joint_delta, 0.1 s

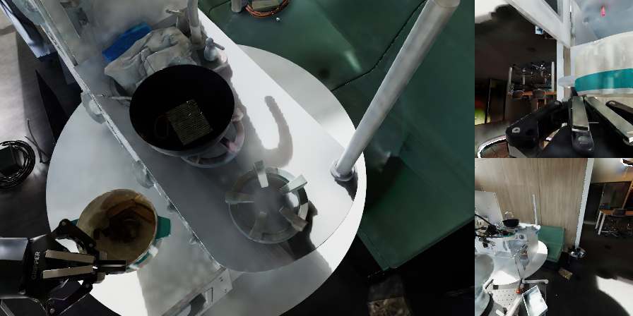R joints 8 -26 18 -160 -77 129 127, 443 20 277, 62 -62 -47, 71 71 0, 5. Camera 487 -178 805, 34 30 -89, 64 -77 -1

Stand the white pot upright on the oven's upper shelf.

R510568554513516435582495
